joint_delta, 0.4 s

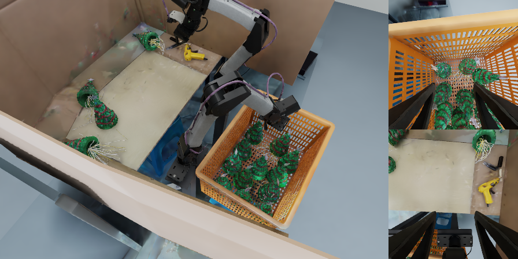R joints 0 64 77 -79 0 0, 229 -209 271, 41 0 -91, 0 -100 0, 62. L joints -136 111 66 -15 -19 -28, -278 -142 54, -11 -56 -82, -98 21 -2, 62. Camera -235 586 968, 24 -48 -85, -89 -45 0

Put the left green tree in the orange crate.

R500500500500500500501 L585244338337513458501
